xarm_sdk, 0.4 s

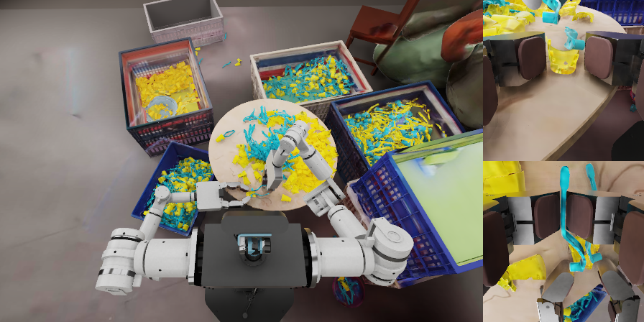R 418 -87 38, -1 14 -99, -100 -1 1, 13. L 384 0 19, 12 -98 -17, -99 -12 -1, 27. Camera -102 27 1354, 46 1 -89, 0 -100 -1
right.set_servo_cartesian([418.5, -86.6, 38.5, 179.3, 7.9, -89.5])
right.set_gripper_position(112)
left.set_servo_cartesian([383.7, 0.5, 18.6, -176.7, -80.0, -86.6])
left.set_gripper_position(222)

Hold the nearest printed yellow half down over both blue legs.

right.set_servo_cartesian([413.8, -86.2, 35.7, 179.0, 8.2, -91.5])
right.set_gripper_position(108)
left.set_servo_cartesian([384.1, 0.2, 18.9, -177.4, -80.2, -85.9])
left.set_gripper_position(234)
